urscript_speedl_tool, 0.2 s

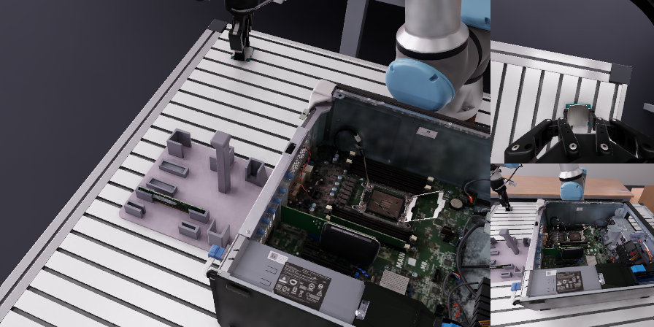R -8 814 1030, 0 100 0, 24 0 97, 45. Camera 828, 0 77 64, 100 0 0

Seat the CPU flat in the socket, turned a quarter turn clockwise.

speedl(in_tool([-0.002, 0.004, 0.001, 0.00, 0.00, 0.01]), a=5)
rq_move(175)
